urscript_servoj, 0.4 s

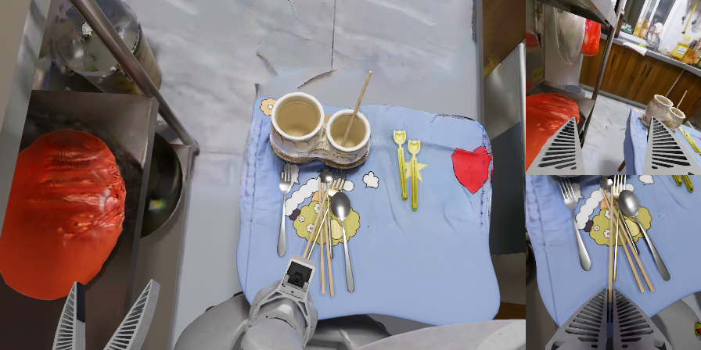R joints 56 10 -140 -119 -154 42 -29, 355 5 17, 26 -7 -96, -28 -96 0, 5. L joints 126 -17 -9 -163 -16 23 -14, 333 257 230, 92 -1 -38, 11 -95 30, 119. Camera 374 3 857, 22 9 -97, 9 -99 -7
servoj([0.9783, 0.1719, -2.4419, -2.0683, -2.6818, 0.7375, -0.5050]) # right
rq_move(244) # right
servoj([2.2042, -0.2940, -0.1616, -2.8528, -0.2877, 0.4054, -0.2434]) # left
rq_move(2) # left

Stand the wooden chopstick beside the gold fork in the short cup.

servoj([1.0270, 0.1511, -2.4060, -2.1253, -2.6645, 0.7474, -0.5199]) # right
rq_move(255) # right
